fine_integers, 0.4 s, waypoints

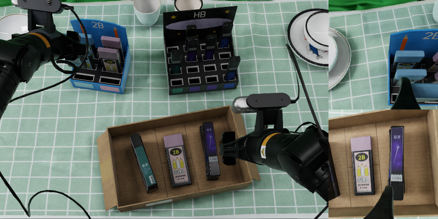R 222 -146 178, 35 20 -92, 13 -98 -16, 77. L 432 217 219, 66 -10 -74, -16 -99 0, 45. Camera 4 -2 851, 39 2 -92, 1 -100 -1
22159,-14584,17774,-29060,-1486,-5422,7690,43181,21668,21879,28758,-2264,11033,4477

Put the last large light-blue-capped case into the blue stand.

21440,-15780,17164,-29579,-2002,-5263,7792,43507,21522,18730,28724,-2215,11141,0
